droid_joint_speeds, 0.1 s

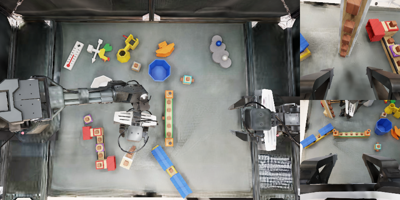R joints 2 -48 38 -1 64 2, -6 -235 273, -1 57 -82, 100 0 -1, 55. L joints 10 29 7 -41 79 119, -69 74 61, -68 18 -71, 10 98 15, 56. Camera -8 10 864, 10 -1 -100, 1 -100 1

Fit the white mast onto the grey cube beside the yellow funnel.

[0.00, 0.00, 0.00, 0.00, 0.00, 0.00, 0.09, -0.02, 0.26, -0.38, -0.19, 0.55, 0.46, 0.09]
